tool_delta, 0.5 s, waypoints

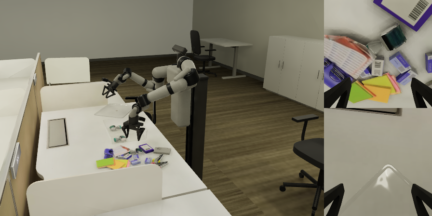R -448 678 2147, -64 68 -36, -48 1 88, 89. L -170 733 1505, -6 100 -6, 90 3 -44, 77. Base. Camera 845, 0 34 94, 100 0 0

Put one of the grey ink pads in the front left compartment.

R500500500500500500500 L405621512496504434501 B500500500
